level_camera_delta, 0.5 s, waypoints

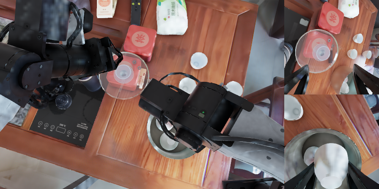R 126 489 38, 20 98 5, 61 -8 -79, 47. L -84 422 188, 43 82 38, 88 -48 5, 71. Camera 630, 1 97 24, 100 -1 0

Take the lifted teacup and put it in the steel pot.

R502555501498501500494 L500500500500500500501
